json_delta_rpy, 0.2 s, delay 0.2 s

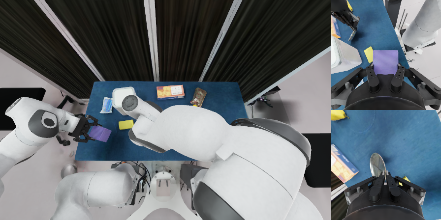R 354 145 110, 14 -5 -99, -86 49 -15, 4. L 223 391 188, -8 -41 -91, -97 23 -2, 60. Camera 118 15 875, 36 1 -93, 7 -100 1

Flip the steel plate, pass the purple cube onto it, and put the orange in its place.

{"right": {"position": {"x": -3.0, "y": -1.7, "z": 19.4}, "rotation": {"roll": 5.2, "pitch": 4.0, "yaw": -3.2}, "grip": 0.01}, "left": {"grip": 0.53}}
